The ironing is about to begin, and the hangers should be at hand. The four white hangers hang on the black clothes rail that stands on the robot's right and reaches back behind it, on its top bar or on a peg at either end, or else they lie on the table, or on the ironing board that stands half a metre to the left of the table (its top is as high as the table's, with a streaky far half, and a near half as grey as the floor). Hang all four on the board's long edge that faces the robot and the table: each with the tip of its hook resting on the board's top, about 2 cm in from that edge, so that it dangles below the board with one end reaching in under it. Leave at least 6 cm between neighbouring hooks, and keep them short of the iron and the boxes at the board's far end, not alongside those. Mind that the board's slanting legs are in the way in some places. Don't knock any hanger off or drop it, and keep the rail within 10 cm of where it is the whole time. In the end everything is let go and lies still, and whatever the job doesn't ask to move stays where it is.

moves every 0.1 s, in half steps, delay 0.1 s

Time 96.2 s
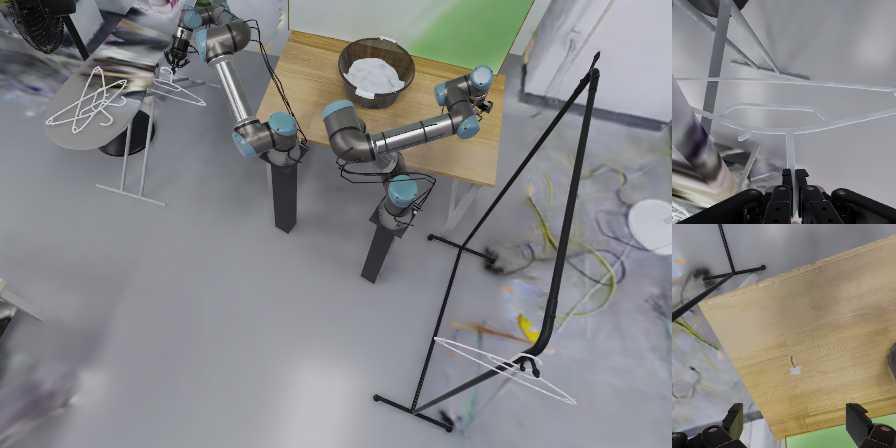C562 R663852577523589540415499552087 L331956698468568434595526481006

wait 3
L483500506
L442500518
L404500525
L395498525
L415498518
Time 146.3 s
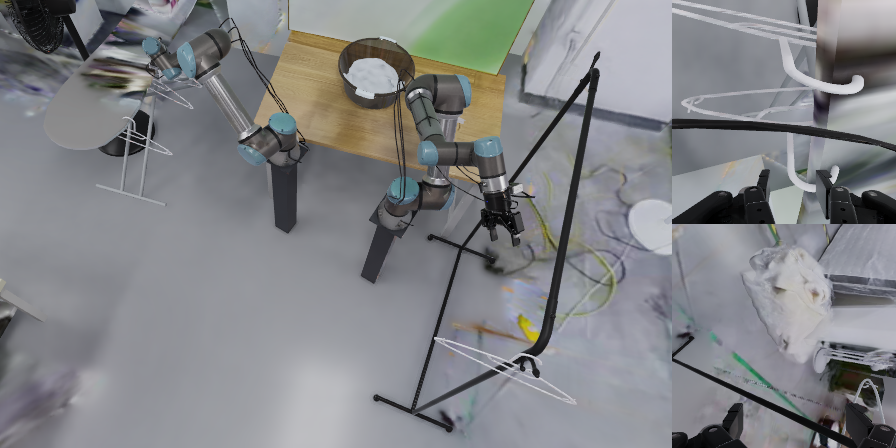C562 R654814402528561426528421446087 L322947720493576564406473521044

R413470311485554463500
R393474296482558458500
R378480292480560452500
R360484283475562448500
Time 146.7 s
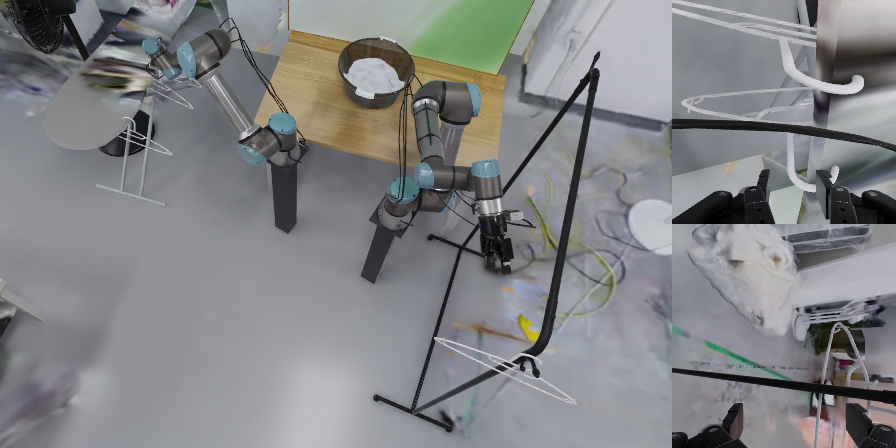C562 R643811380519552417504415447087 L322947720493576564406473521044

R385490331480548458500
R380496340479546459500
R382500357479542461500
R384504367478540462500
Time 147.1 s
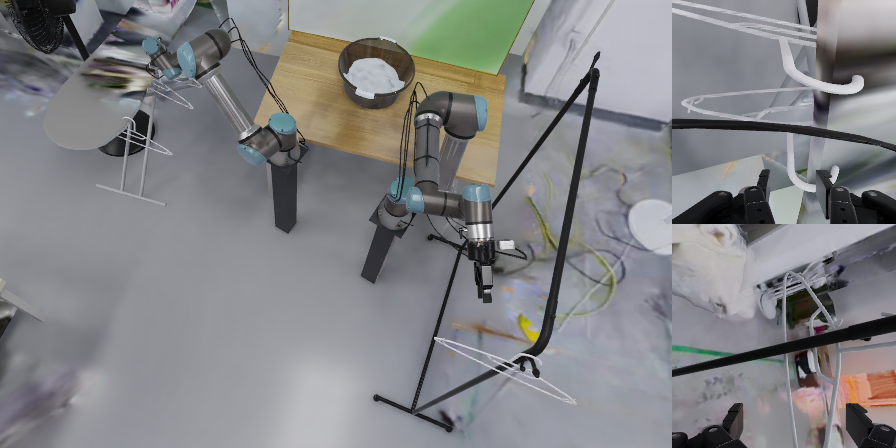C562 R629809357508542409476413458087 L322947720493576564406473521044

R395506386479536466500
R418506415483526473500
R445506444490518483500
R467504467495510489500
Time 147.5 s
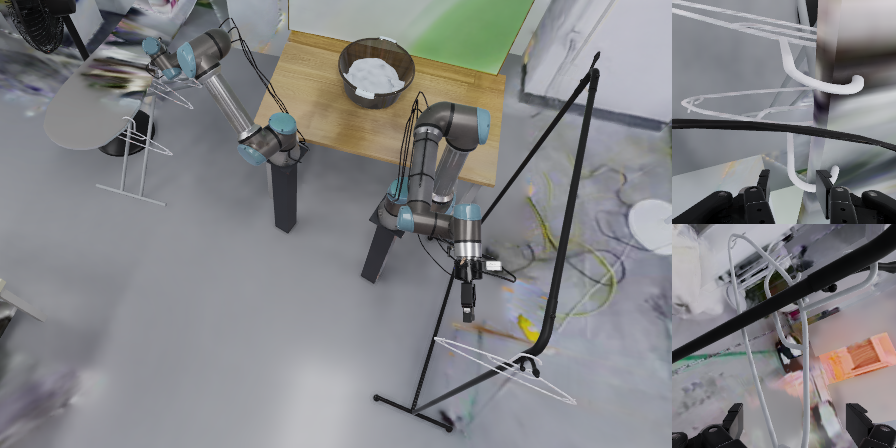C562 R615810342499532405457415471087 L322947720493576564406473521044

R483504482497504495500
R493502490
R497502495
hold
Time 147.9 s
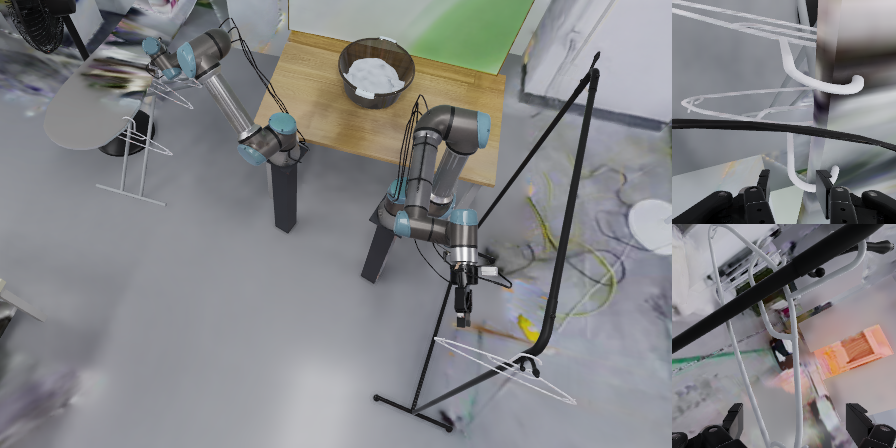C562 R613810340498531405454415473087 L322947720493576564406473521044

hold
hold
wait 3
R499500489502502504460
R496498478501506506460
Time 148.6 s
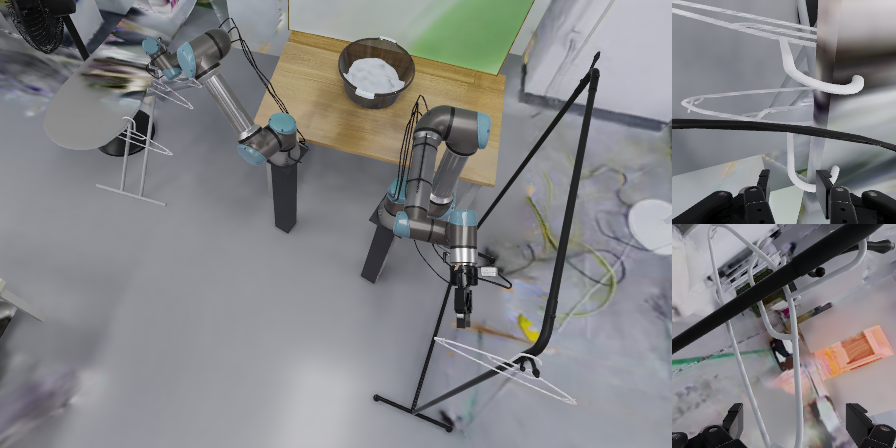C562 R613810340498531405454415473087 L322947720493576564406473521044

R498500477501506506460
R498502468501506506490
R498502463501506506468
R499502470500504504483
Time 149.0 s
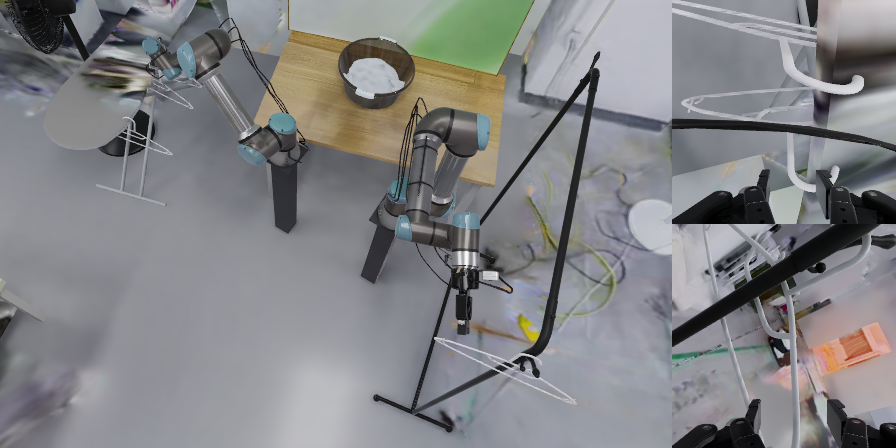C562 R612810336495532405456414474046 L322947720493576564406473521044

R497504466
R498508463
R499508470
R499510465
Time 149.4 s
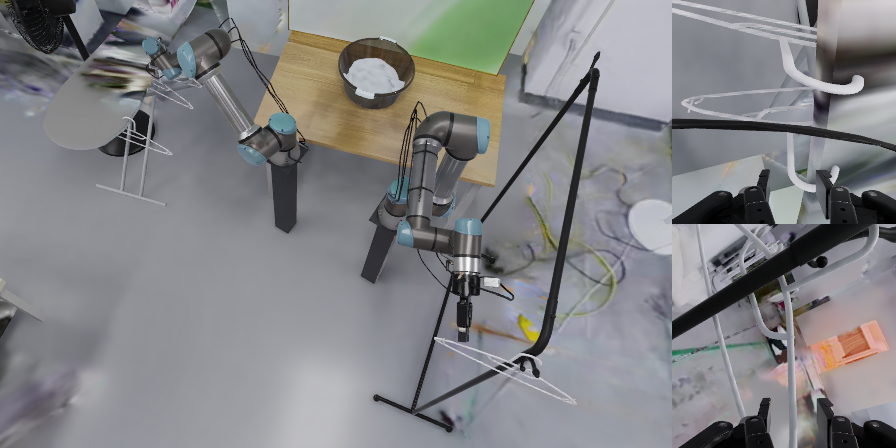C562 R612811332493532405457414474043 L322947720493576564406473521044

R498510463
R499510470
R501506478
R500504487
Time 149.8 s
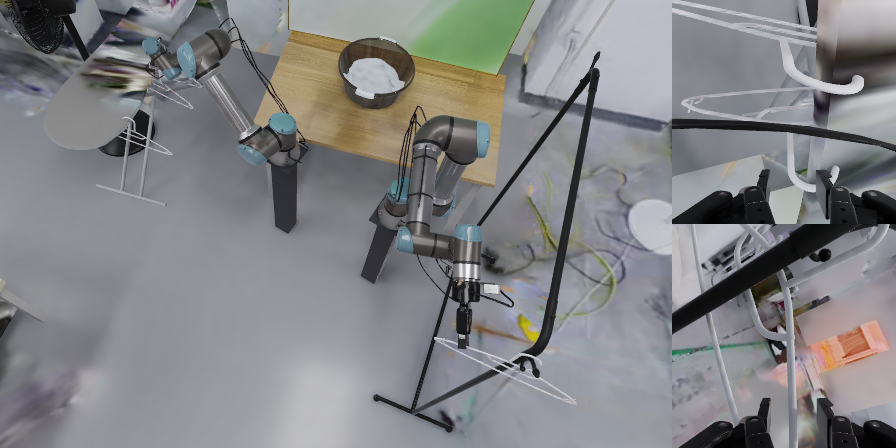C562 R612812329493532405457414474043 L322947720493576564406473521044

R501502493
hold
R502500499500500500460
R502500499500500500460
